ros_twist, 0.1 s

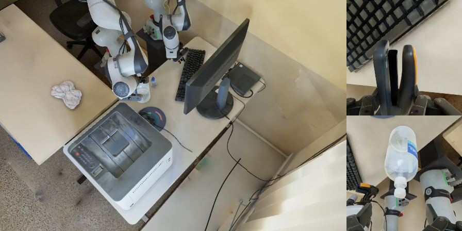R 308 -326 288, -44 54 -72, -77 -64 0, 88. L 243 71 75, -16 31 -94, -13 -95 -29, 51. Camera 1007 -816 1449, -30 35 -89, 75 67 0

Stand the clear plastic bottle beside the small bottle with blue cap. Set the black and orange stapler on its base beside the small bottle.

right_twist: {linear: {x: 0.000, y: 0.000, z: 0.000}, angular: {x: 0.00, y: 0.00, z: 0.00}}
right_gripper: {position: 0.088}
left_twist: {linear: {x: 0.000, y: 0.000, z: 0.000}, angular: {x: 0.00, y: 0.00, z: 0.00}}
left_gripper: {position: 0.011}
